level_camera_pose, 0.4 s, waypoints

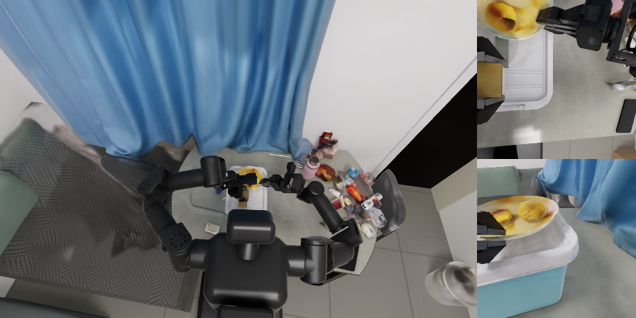R 141 1209 641, -74 59 32, 55 80 -23, 7. L 39 1125 523, 46 89 -3, -7 0 -100, 37. Camera 1410, 1 84 55, 100 -1 0
R535802410426559532555580477007 L510781381546589497493500400037

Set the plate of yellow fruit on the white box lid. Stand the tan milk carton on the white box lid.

R534803410426559532554581477023 L510782381545589497493500400062
